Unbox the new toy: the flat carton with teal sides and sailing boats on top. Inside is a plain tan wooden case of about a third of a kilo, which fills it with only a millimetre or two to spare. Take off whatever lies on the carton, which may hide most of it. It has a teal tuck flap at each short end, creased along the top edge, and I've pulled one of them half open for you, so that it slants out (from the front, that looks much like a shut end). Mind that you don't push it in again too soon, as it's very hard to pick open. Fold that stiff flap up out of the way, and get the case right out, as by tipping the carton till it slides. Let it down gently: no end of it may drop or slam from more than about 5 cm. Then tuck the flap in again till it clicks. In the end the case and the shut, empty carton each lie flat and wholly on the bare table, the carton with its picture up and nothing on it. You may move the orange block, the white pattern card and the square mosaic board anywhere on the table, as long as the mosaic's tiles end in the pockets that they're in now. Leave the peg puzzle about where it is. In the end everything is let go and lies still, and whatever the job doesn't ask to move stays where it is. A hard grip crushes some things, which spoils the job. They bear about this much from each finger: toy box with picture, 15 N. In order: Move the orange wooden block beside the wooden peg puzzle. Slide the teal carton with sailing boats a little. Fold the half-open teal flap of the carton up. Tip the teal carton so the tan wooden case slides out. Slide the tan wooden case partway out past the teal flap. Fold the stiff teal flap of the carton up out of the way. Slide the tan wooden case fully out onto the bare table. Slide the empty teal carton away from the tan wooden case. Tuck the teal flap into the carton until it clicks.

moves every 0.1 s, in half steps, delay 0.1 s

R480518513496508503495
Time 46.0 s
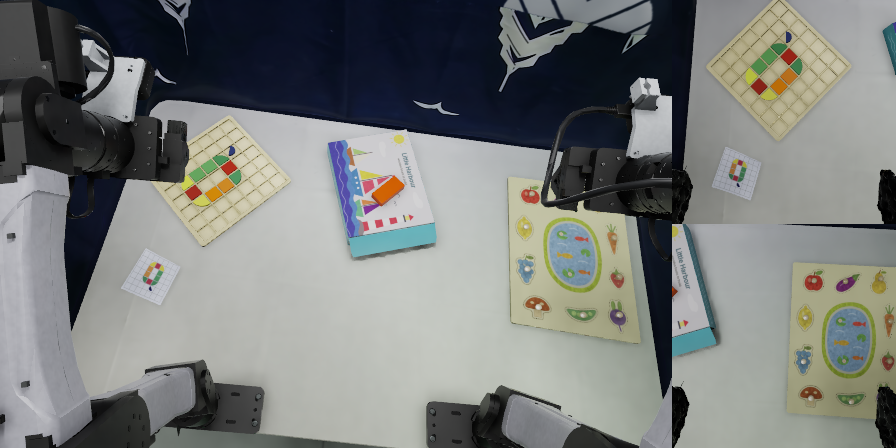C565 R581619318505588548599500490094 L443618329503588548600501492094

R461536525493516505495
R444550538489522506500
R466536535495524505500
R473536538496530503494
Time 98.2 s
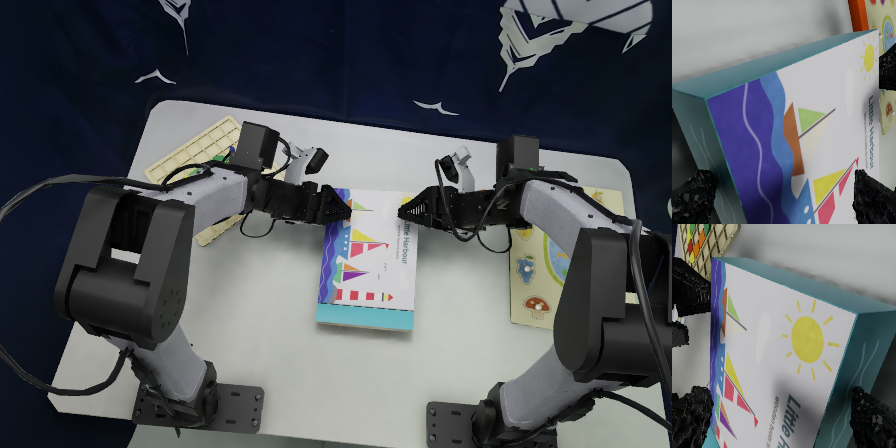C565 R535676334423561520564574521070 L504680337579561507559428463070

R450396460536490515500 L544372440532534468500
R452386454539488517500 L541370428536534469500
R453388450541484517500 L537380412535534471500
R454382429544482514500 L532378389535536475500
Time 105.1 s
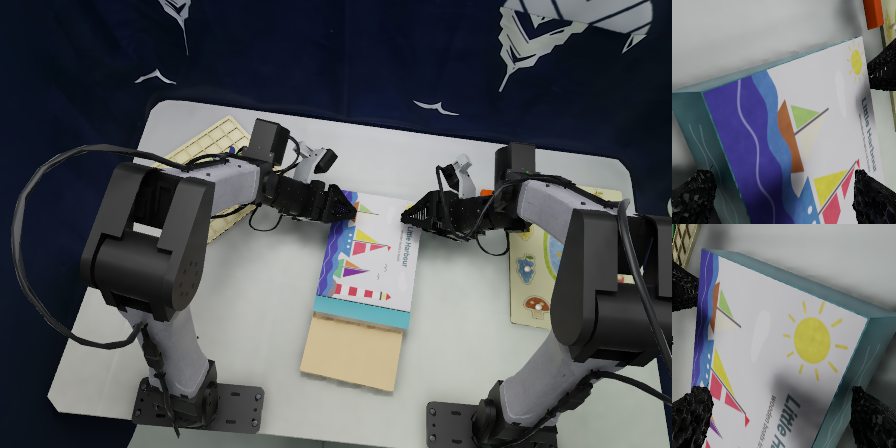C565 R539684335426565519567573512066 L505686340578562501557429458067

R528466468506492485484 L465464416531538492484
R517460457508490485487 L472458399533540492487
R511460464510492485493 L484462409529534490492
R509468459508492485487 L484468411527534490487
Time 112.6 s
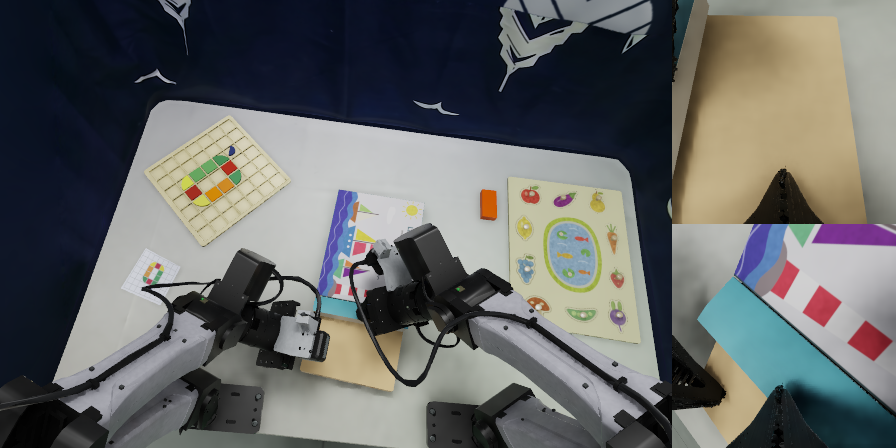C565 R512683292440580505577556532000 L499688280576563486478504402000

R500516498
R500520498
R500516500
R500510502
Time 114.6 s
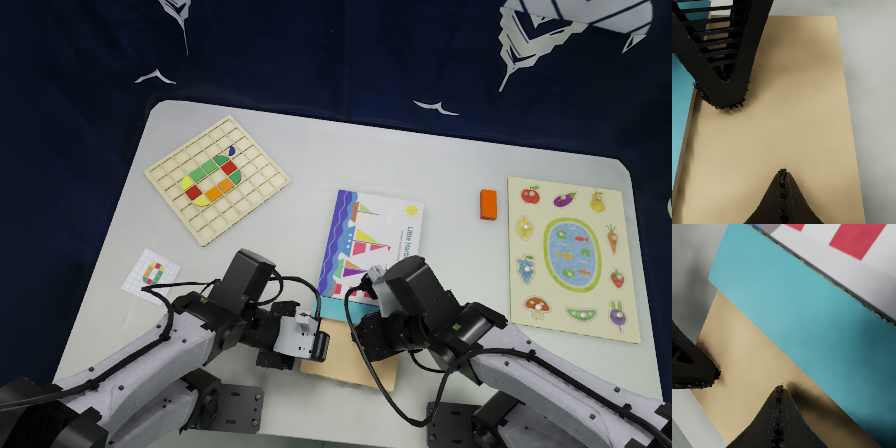C565 R510688284439579507576555534000 L499688280576563486478504402000

R503494554 L490516497497498508500
R505490568504500503500 L490516497497498508500
R509490582506496501500 L490516497497498508500
R514488607514498496500 L490514497499498508500
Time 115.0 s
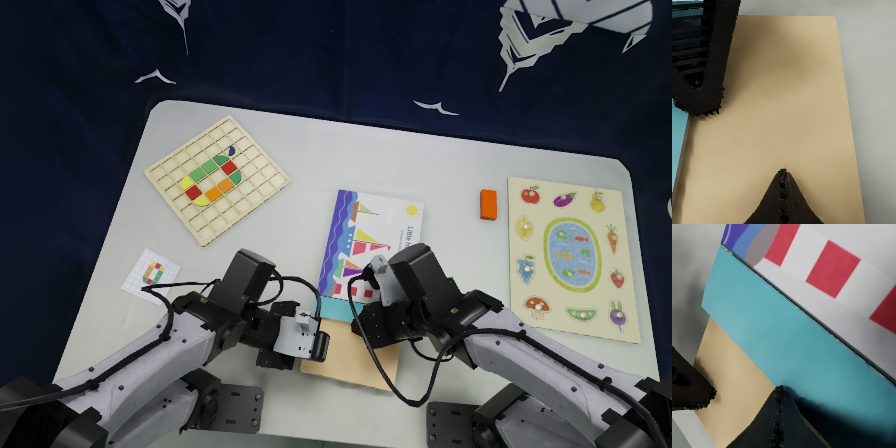C565 R510688288436577500574561528000 L499688280576563486478504402000

R514488609524500495500 L490514497499498508500
R520488637533504492500 L490514497499498508500
R527488660541508489500 L490516497497498508500
R526488650541510489500 L490516497497498508500
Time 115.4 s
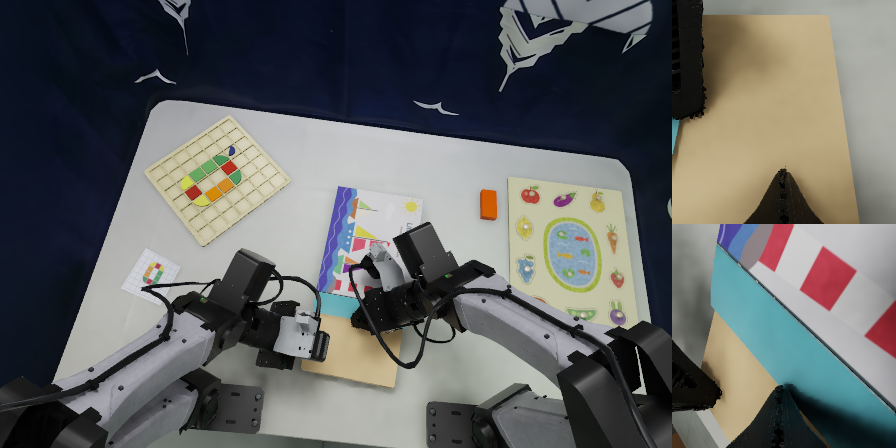C565 R510688293434575492571566526000 L499688280576564486479504402000

R525492628541508487500 L492514497499498508500
R527498613532504486500 L492512497499498508500
R528502621524504487500 L492514497499498508500
R527502615522504487500 L490514499497498508500
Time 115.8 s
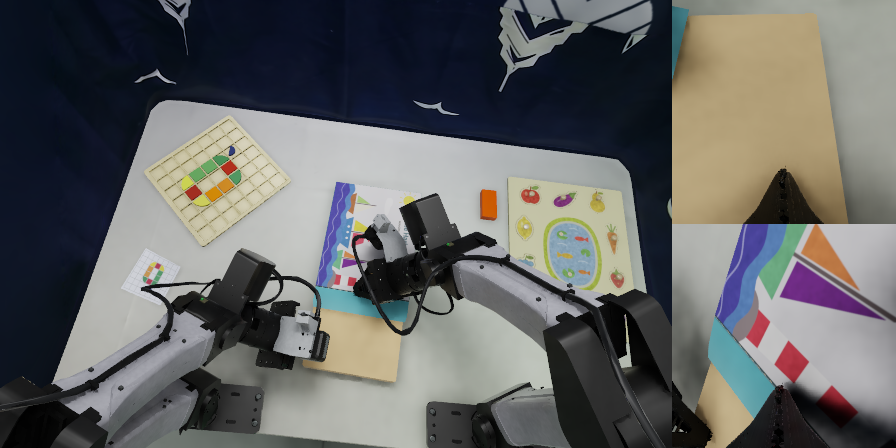C565 R511686304434575497571564528000 L499688280576564486479504402000

R533502631528504486500 L490514497497496508500
R500500500500500500505 L500500500500500500505
R500500500500500500505 L500500500500500500505
R501502466496500501505 L498500500498500500505
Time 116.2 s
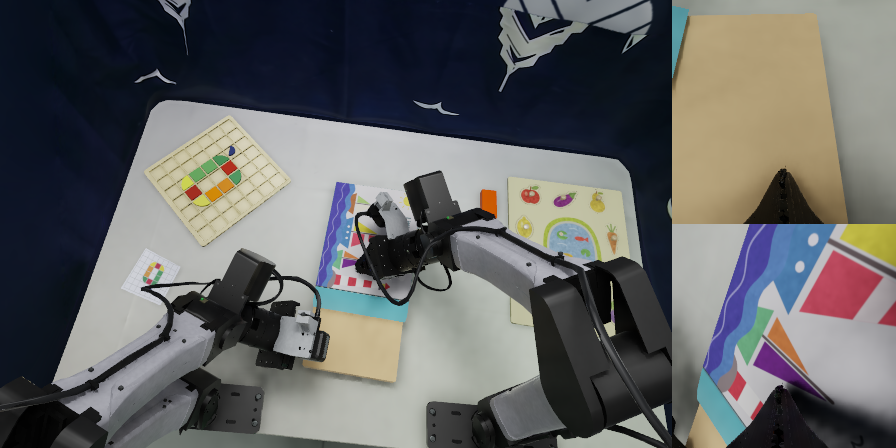C565 R512686312434575505572562531000 L499688280576564486479504402000

R501502476492498499505 L498498500498500500505
R501502478490498499505 L498496500498500500505
R501502478490498499500 L498496500498500500505
R500474472498492498500 L498498500498500502505
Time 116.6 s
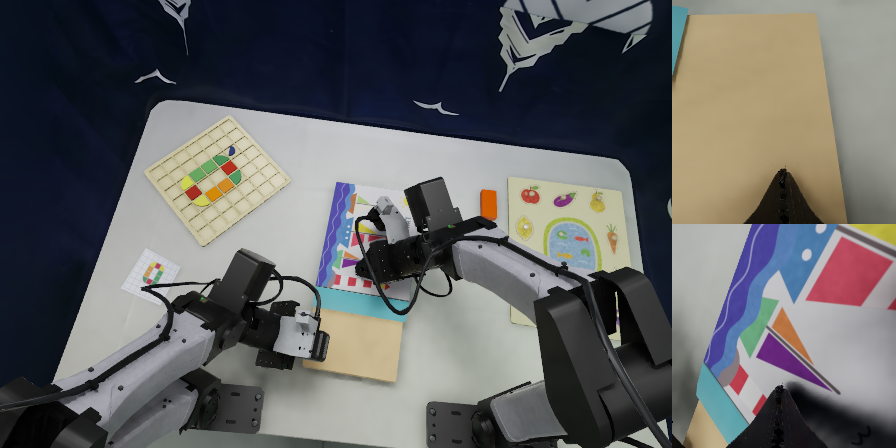C565 R512686312434575505573562531000 L499688280576564485479503402000

R500444468506486497500 L498498500500500502505
R501434466518478496507 L500498500500500500505
R504432471528474496507 L500498500500500500505
R507454477533470494509 L500498502502500500505
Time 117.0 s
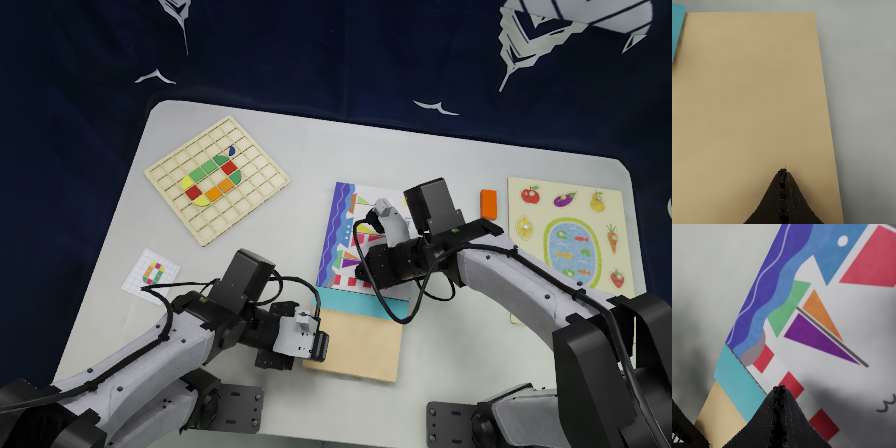C565 R512680309435576507572557540004 L499688279575564485479502402000

R507474477535466491507 L500498502502500500505
R510488472537464491510 L500498502502500500505
R512494470539462491507 L502498502502500500505
R511490476541462493511 L503498504502500500505
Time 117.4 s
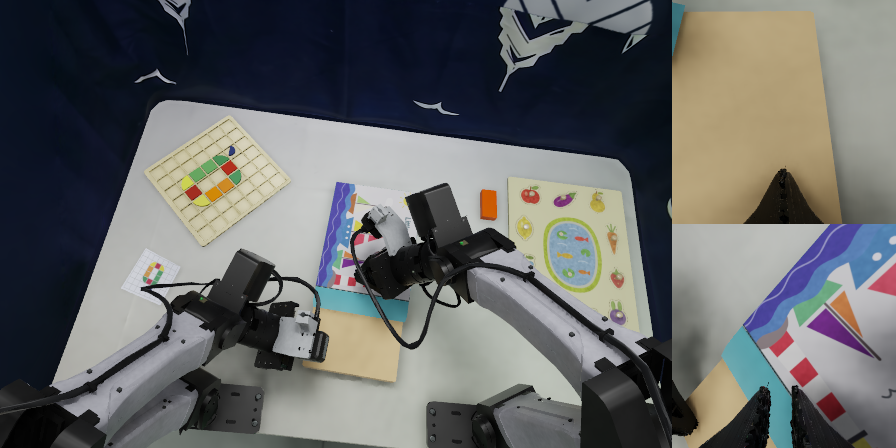C565 R513678305438578510567545559017 L498688279575564485479502402000

R506484483546460494508 L503498504502500498505
R504482487550460495511 L501498506502500498505
R503482490552460495507 L503498504502500498505
R501480494552460497510 L503498504502500500505
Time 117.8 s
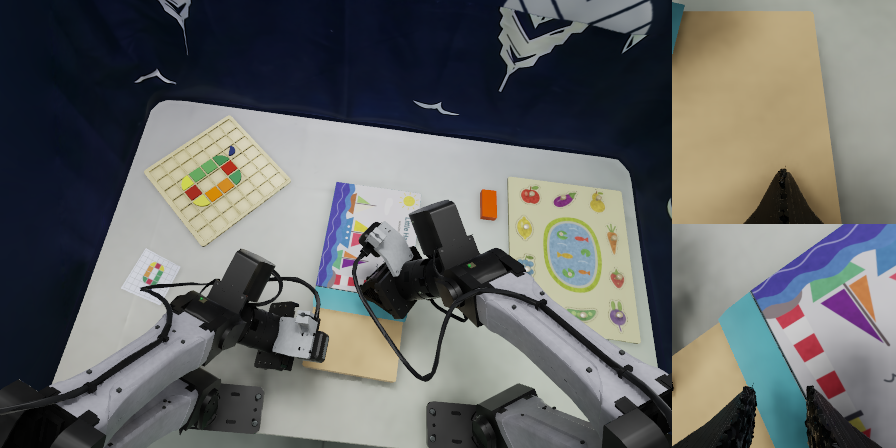C565 R515678301439578514556529577030 L498688279575564485479502402000

R500480498554460497507 L503498504502500500505
R502480498554460497511 L503498504502500500505
R499480496554460497508 L503498504502500498505
R499478496554460497511 L503498504502500498505
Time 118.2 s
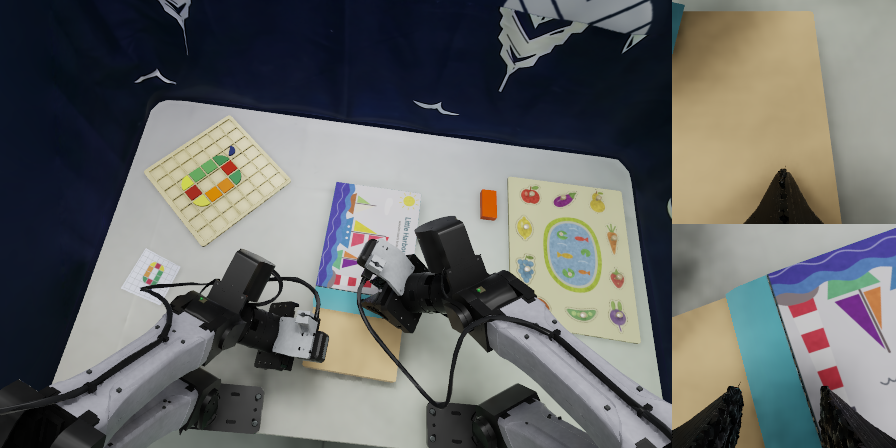C565 R516678299439576521542509590044 L498688279575564485479502402000

R497478496554460497507 L503498504502500500505
R497480496552462497510 L503498504502500500505
R497482494550462497507 L503498504502500500505
R491496493542468498506 L501498504502500498505
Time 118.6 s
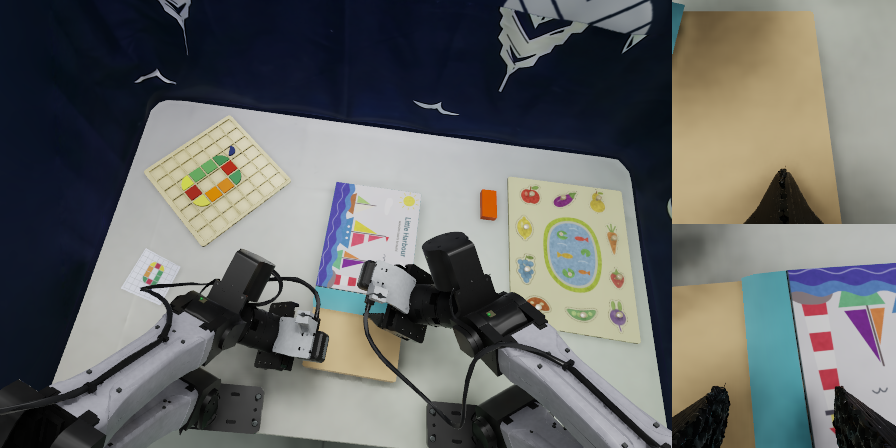C565 R517678297437573526526488596057 L498688279575564485479502402000

R487508490536474499500 L501498504502500498505
R485504496527482503500 L503498504502500500505
R486500504521490503500 L501498504502500500505
R483494512517494506500 L501498504502500500505
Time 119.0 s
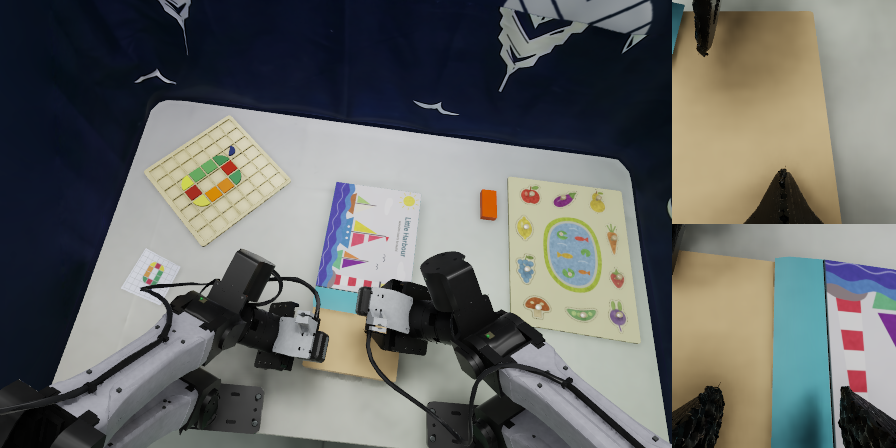C565 R517682293437573527517479596059 L498688279575564485479502402000

R483498508515496506500 L503498504502500500505
R487502506511496507500 L502498502500500500505
R489498508507498505500 L502498502502500500505
R489496511507500505500 L501498504502500498505
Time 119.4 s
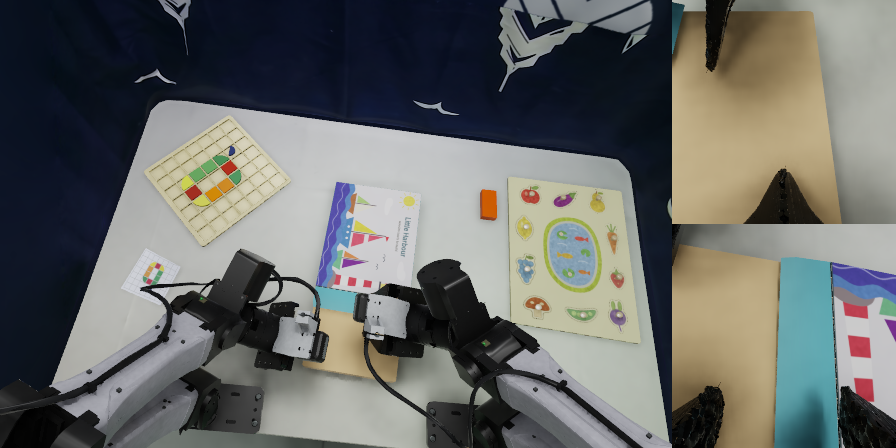C565 R516685293436572528515475596059 L498688279575564485479502402000

R487498512505500507500 L501498504502500500505
R489502508505500505500 L502498502502500500505
R489506508503500506500 L502498502500500500505
R491502505503498506500 L501498504502500500505
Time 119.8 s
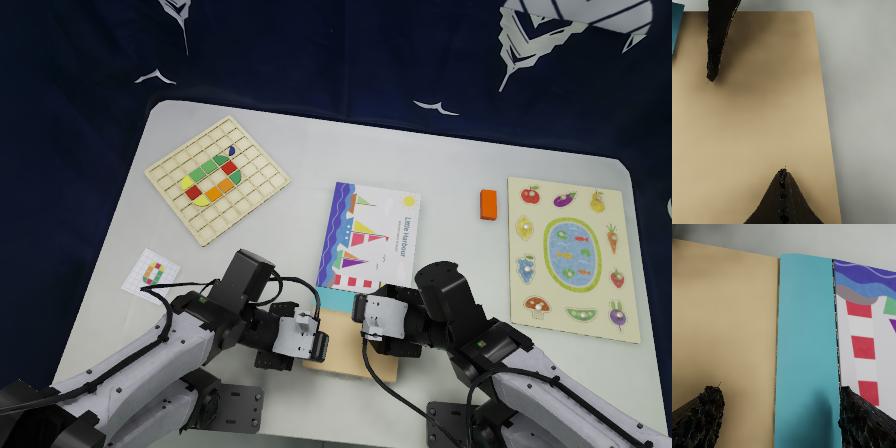C565 R515686293435570530515473595059 L498688279575564485479502402000

R495500505 L501498504500500500505
L500498502500500500505
L502498502500500498505
L502498500500500498505
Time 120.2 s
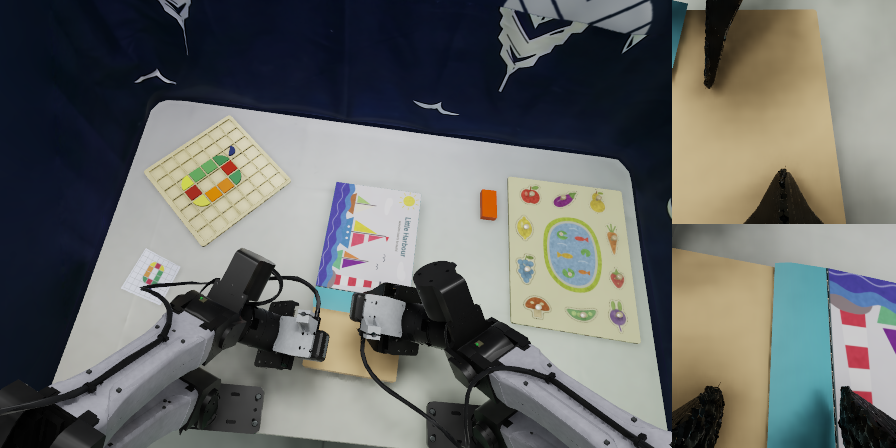C565 R514686294435569530515473595059 L498688280575565486479503402000

L502498500500500498505
R499502496 L500498498500500498505
R499502496 L500500498500502498505
R499502496 L500500498498502500505
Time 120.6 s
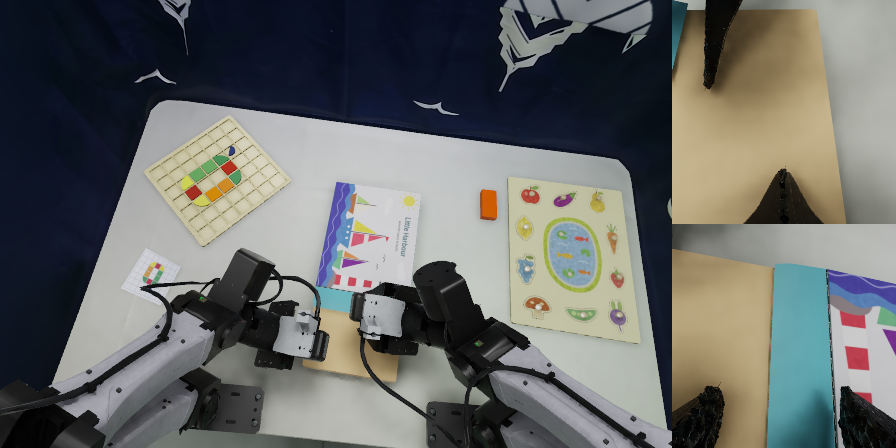C565 R514686294434569530515473595059 L498688280575565486479503402000

R499502496 L500500498500500498505
R499502496 L502498500500500498505
L502498500500500498505
L500500498498500500505
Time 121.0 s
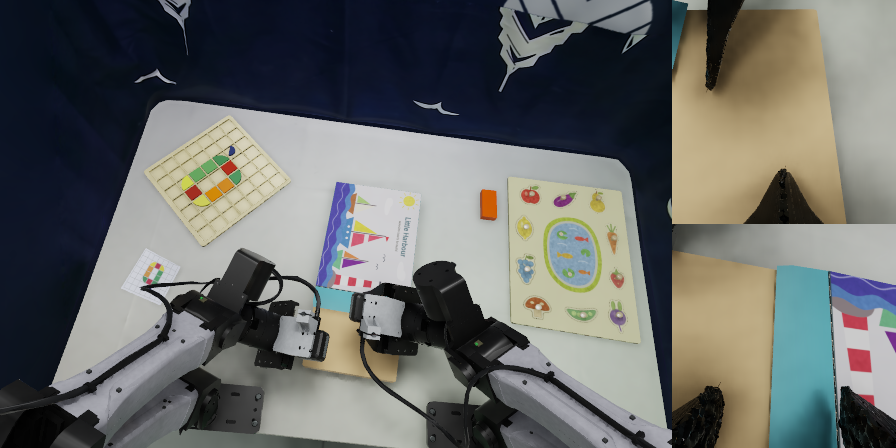C565 R514686294434569530514473595059 L498688280575565486479503402000

L500498498500500498505
R505506505497502496500 L487514492497498508500
R510512513497502494500 L474530485492496519500
R511512523499504494500 L467538482491496523500
R512510533501504492500 L463544477490494528500
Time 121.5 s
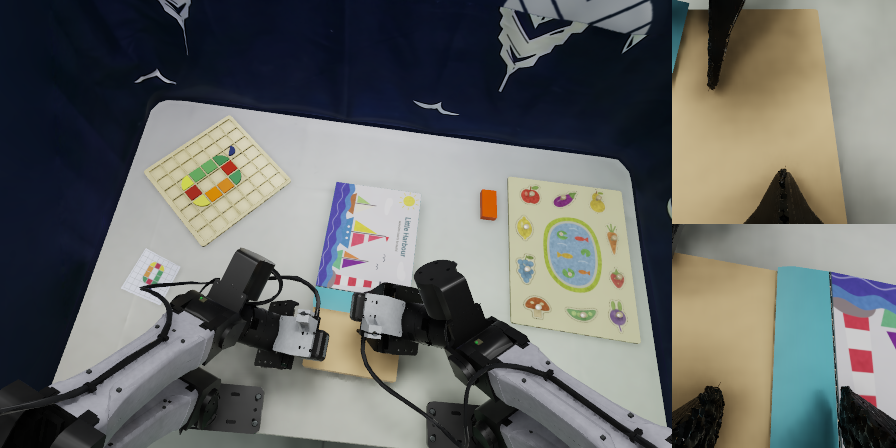C565 R514686294432568528515476596059 L498688280575565486480502402000

R513508539505504489500 L463540479490496528500
R518506544508506487500 L463540479490494528500
R519504550510506487500 L463540479492496527500
R521504556512508486500 L463540479492496527500
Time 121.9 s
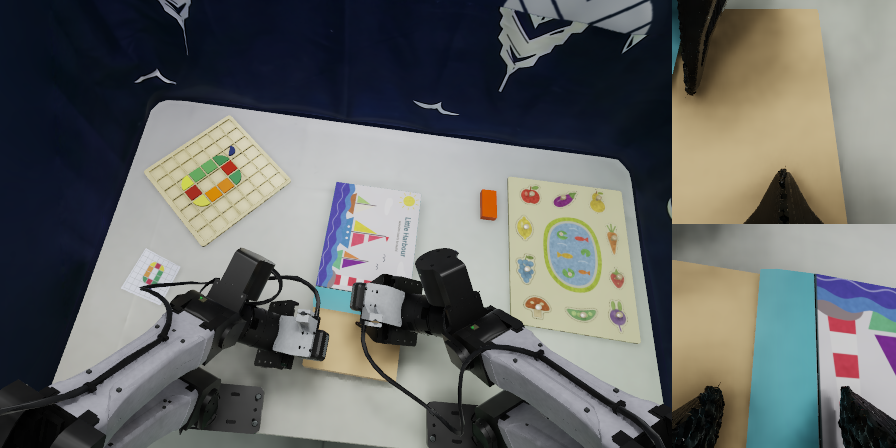C565 R514686298431568527515477596059 L498688280575565486480502402000

R523506564512508486500 L463540479490496528500
R523506568510506487500 L463540479490496528500
R525510569508504487500 L463540479492496527500
R529508583514506484500 L465540478492496527500
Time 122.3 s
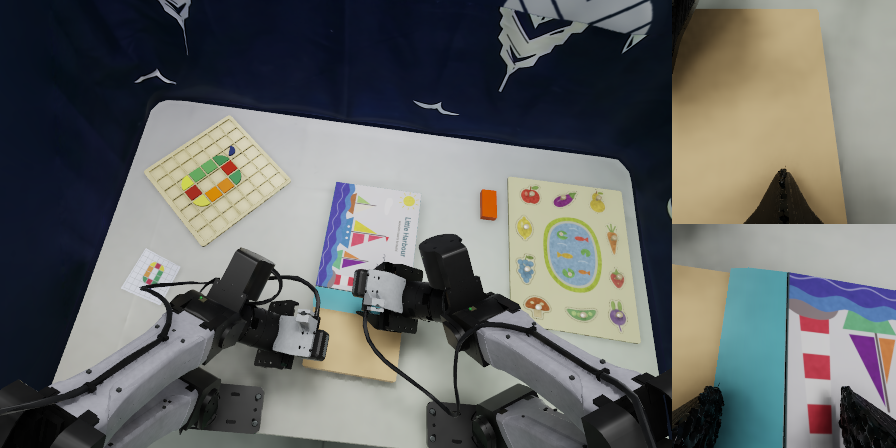C565 R514686302429567522514482597060 L498688280575565486480502402000

R531506597520508481500 L465540478492496527500
R533504613527512478500 L463540479492496527500
R537502628535514473500 L465540478491496525500
R538500638537516473500 L465540476489496526500
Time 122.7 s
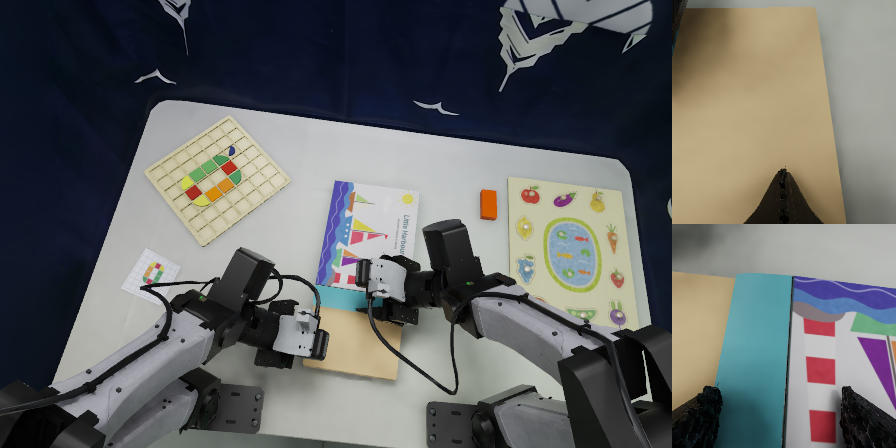C565 R513687303424564514510490599060 L498688280574565487480503402000

R500500500500500500500 L500500500500500500505
R500500500500500500500 L500500500500500500505
R504502487 L499502496498500500505
R506502499501504494500 L497502496498500502505
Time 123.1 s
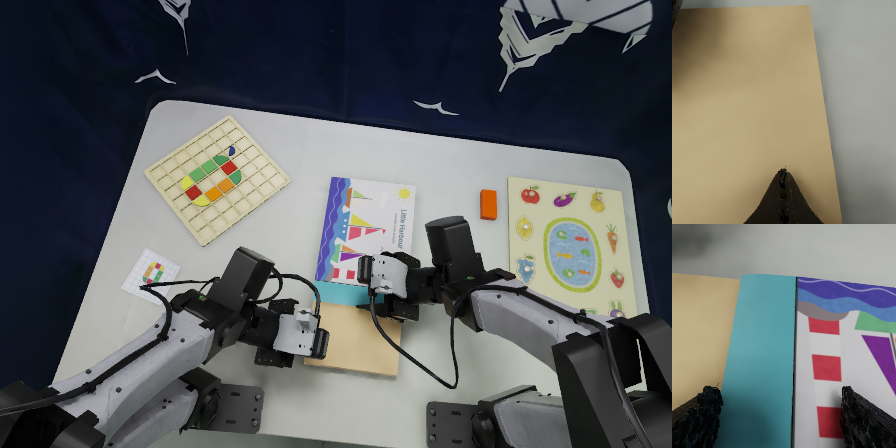C565 R513687304423563513509490599060 L498688281574566487480503402000

R504502501499504494500 L497502496498500502505
R504502501499504494500 L497502496498500502505
R511470509495508495500 L493472507492494501500
R518440518490514497500 L488442518488490502500
R524424527482520500500 L490428532480484503507
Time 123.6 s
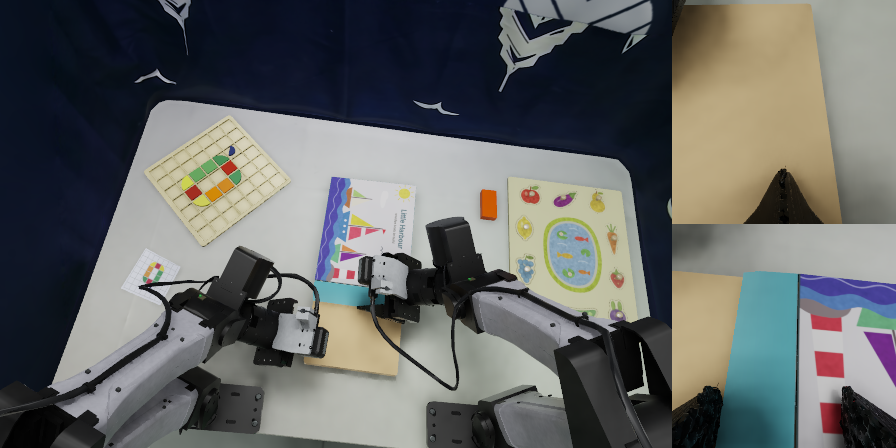C565 R515686303425565513511493599060 L497686283573567488484500401000

R525420537476526505500 L495428535476482499507
R526446527465530507500 L496454533466478499510
R527464519457532510500 L499472534455474498508
R525470519455532512500 L505478540453470496512
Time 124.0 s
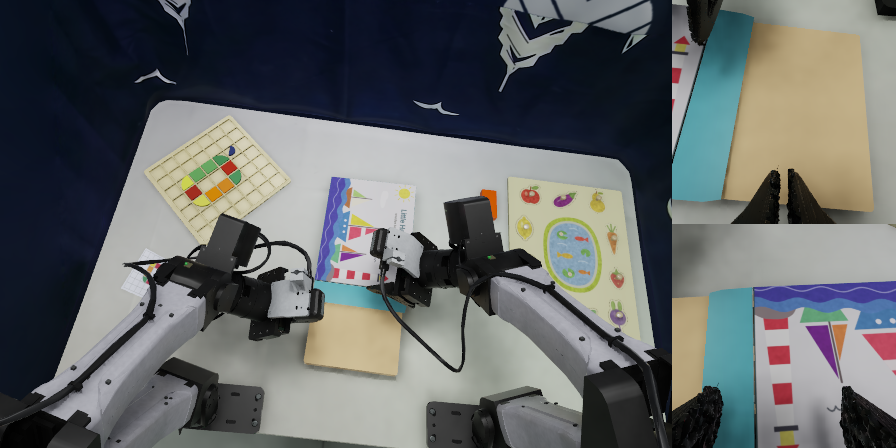C565 R520677310427566518526503597060 L495679292573568492497491400011

R523472523454534516500 L510472547455466494509
R523474525454534516500 L513466553459464491512
R522474525454534518500 L516468556456464490508
R522472525456534518504 L516470556454464490512
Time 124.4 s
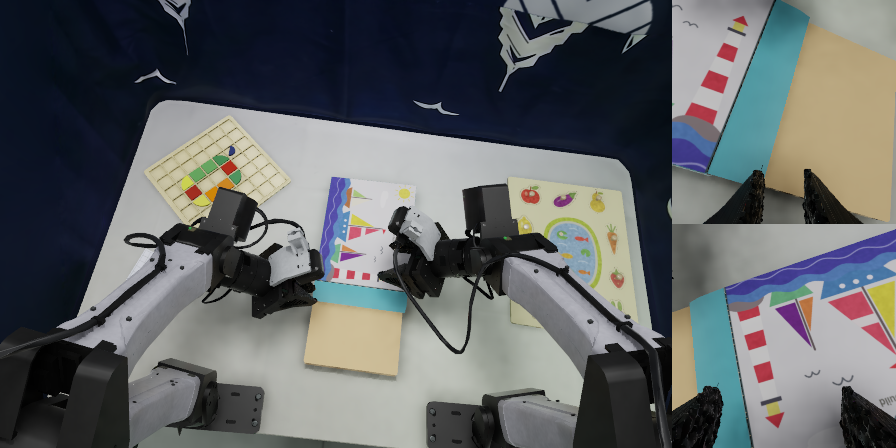C565 R525676314427566518543523587060 L494678302573568493516473405026

R522472527456534518500 L516470556454462490508
R522472527456534518500 L514468557454462490512
R522472527454534518500 L514468557454462490508
R522472527454534518500 L514470557454462488512
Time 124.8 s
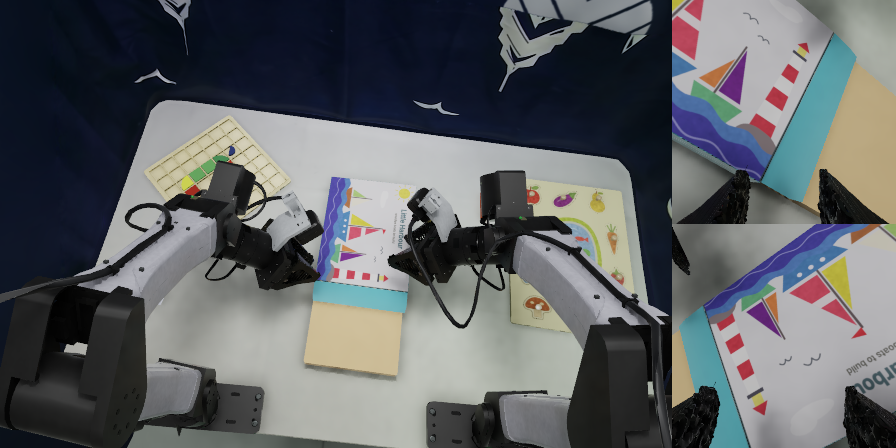C565 R530675318427566519556541572063 L494676313574567495534456417040

R522472527454536518500 L515470554452462488509
R522472525454536518500 L515470554452460490512
R522472525454536518500 L516470556452460490508
R522472527454536518505 L514470559454460490512
